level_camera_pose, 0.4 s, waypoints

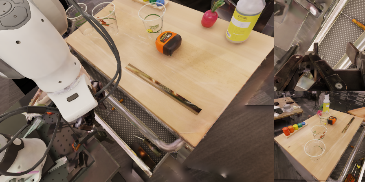R -204 430 160, -4 100 -7, 23 8 97, 53. Camera 451, -18 86 47, 98 20 0
R449607290496600493523508597053

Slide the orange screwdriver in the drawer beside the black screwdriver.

R448610297507600503479498598042
